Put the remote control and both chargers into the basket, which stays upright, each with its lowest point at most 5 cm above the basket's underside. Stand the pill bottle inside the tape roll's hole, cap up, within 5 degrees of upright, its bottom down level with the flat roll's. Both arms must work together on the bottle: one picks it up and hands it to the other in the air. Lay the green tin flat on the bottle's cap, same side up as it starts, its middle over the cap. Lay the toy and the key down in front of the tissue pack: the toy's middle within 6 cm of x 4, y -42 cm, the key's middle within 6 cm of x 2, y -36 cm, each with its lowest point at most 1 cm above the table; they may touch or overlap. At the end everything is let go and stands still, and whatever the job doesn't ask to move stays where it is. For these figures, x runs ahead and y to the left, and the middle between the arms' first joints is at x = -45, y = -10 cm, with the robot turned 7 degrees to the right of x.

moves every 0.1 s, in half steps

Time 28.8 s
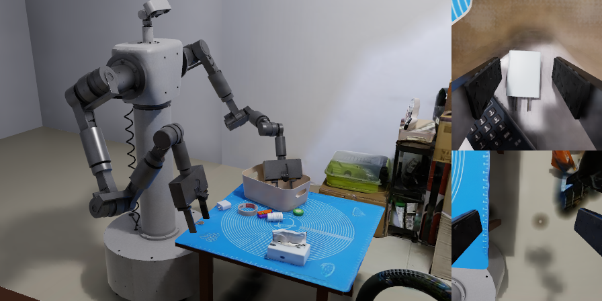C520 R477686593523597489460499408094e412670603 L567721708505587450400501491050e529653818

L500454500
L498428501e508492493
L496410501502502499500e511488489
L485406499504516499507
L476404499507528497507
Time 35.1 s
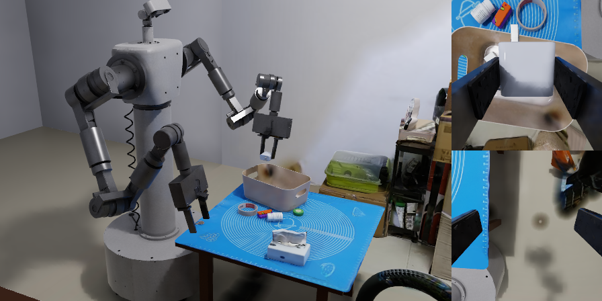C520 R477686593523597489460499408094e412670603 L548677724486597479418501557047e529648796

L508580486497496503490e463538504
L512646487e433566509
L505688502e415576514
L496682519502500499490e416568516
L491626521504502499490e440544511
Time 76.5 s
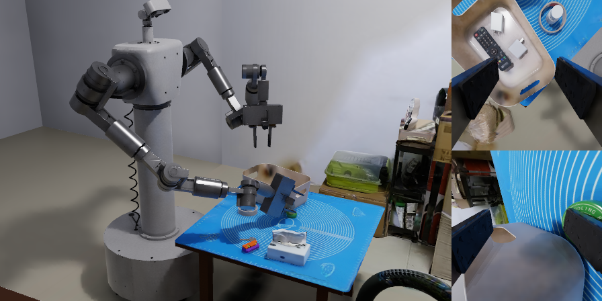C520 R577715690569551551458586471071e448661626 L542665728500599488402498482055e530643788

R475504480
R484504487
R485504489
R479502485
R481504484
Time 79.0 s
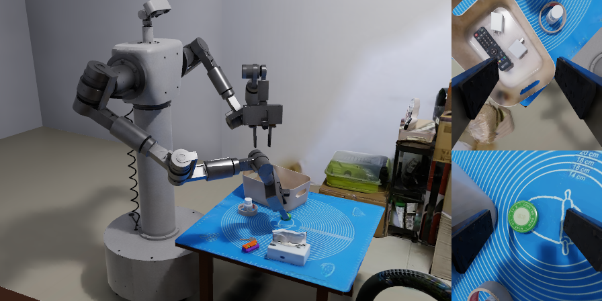C520 R562717676542586530500533406071e459649616 L542665728500599488402498482055e530643788

R492504501482486498500e501508530
R489506500483486500500
R491502504485486499500
R494502502485490499500
R494504502487490501500e501506525
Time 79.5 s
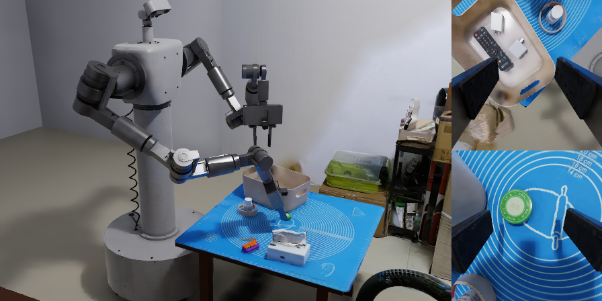C520 R559718676539589522511519403071e460649620 L542665728500599488402498482055e530643788

R494502502489490500500e498508527
R493504503492494501500
R494502500491494499500
R496500501491494499500
R496502501492494501500
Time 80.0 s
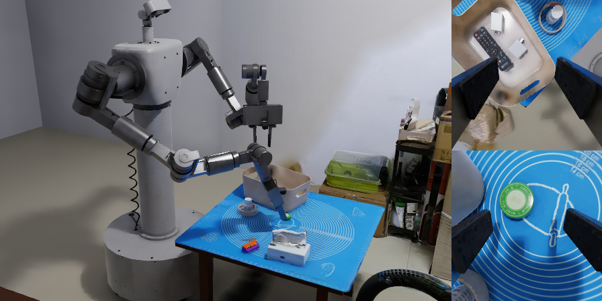C520 R558719676537591517518511402071e460649623 L542665728500599488402498482055e530643788

R496502501494494500500e498506518
R496502501494494500500e494510517
R494504502494494500500
R494502502493494498500
R496500501496496500500
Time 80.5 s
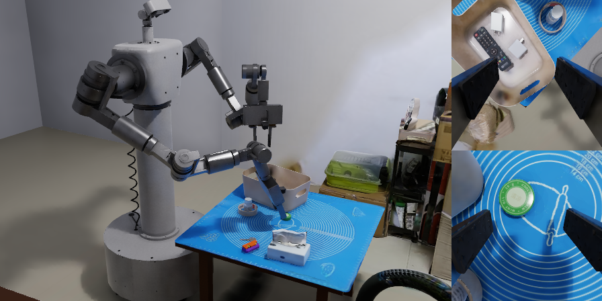C520 R557719676537592514523505403071e460650626 L542665728500599488402498482055e530643788

R496500501494496500500
R498502501494494500500
R496502501494494500500e498506516
R496500501494496500500e496508517
hold
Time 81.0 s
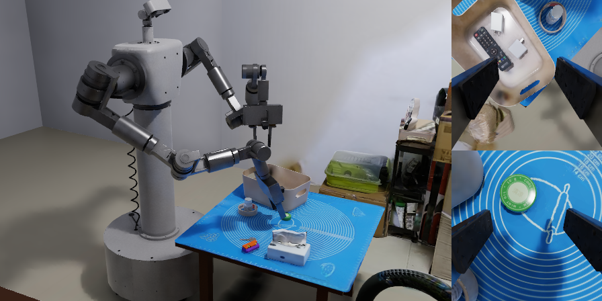C520 R556720677536593510527500404071e460650629 L542665728500599488402498482055e530643788

hold
hold
hold
R503502503501494497500
R508504503501490497500
R512506508501484497500
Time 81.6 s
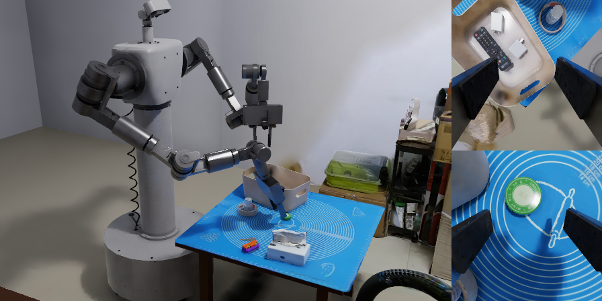C520 R557720678537592513533500406071e460650629 L542665728500599488402498482055e530643788

R516506509502478495500
R520508512504474494500
R518510512502472495500
R518512512502478495500
R518516512503482497500e504498522
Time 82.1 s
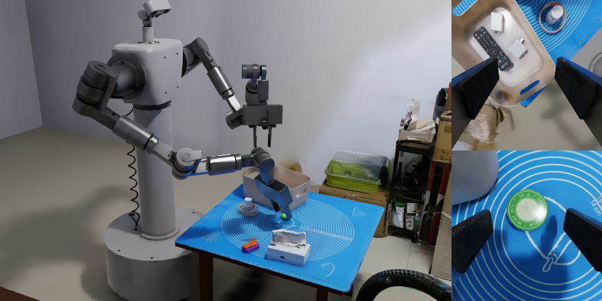C520 R561724680537590523553499415071e461649629 L542665728500599488402498482055e530643788

R512512508502490499500e502500521
R508514510
R509522507
R507518506
R501506504500500500460
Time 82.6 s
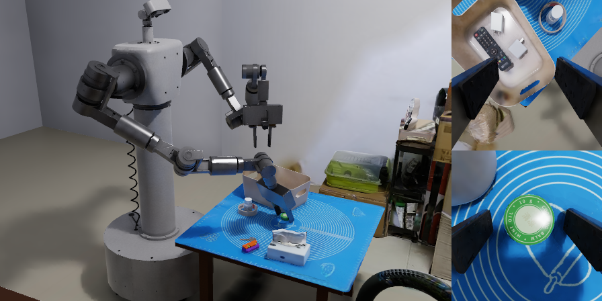C520 R563728682536590524555500417063e462648633 L542665728500599488402498482055e530643788

R501500502500500500460
R500500500500500500460
R500500500500500500460
R500500500500500500460
R501500502500500500460
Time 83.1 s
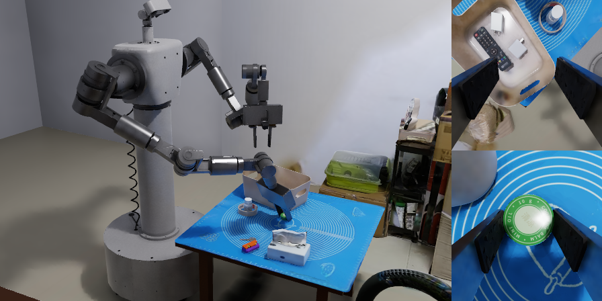C520 R563728682536590524555500417045e462648633 L542665728500599488402498482055e530643788

R492482497
R483464494
R465448505499490498490
R450442515500480500490
R440446528500472500490
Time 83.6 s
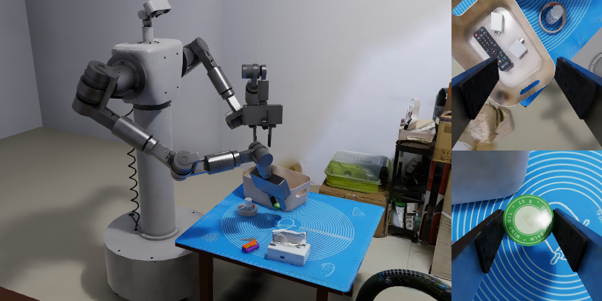C520 R555716685534590528564499423045e460650627 L542665728500599488402498482055e530643788

R438450535500470500490
R449462528500476500490e488512496
R465472520500484500490e491510504
R483488511500492500490
R495496504
